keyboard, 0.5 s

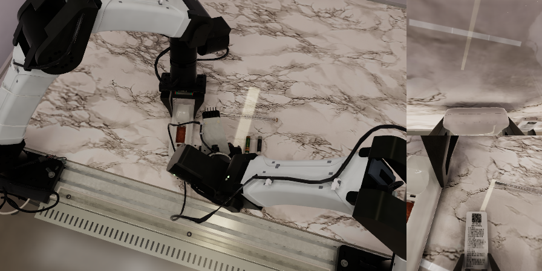R 42 685 264, -3 73 69, 99 -7 11, 22. L -32 687 356, -2 89 -46, 100 0 -5, 51. Camera 701, 2 92 40, 100 -2 0

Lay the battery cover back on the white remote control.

R> x10 L> x21
